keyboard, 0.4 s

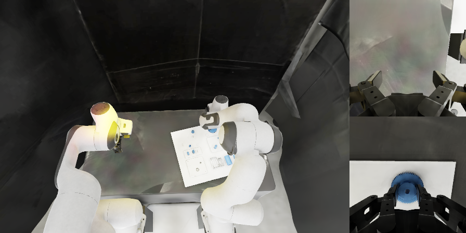R 243 1184 633, 0 100 0, 97 0 25, 31. L -297 911 400, -2 100 1, 3 1 -100, 85. Camera 1222, -2 85 52, 100 2 0

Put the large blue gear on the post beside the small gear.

R> a14 r28 s7 x31
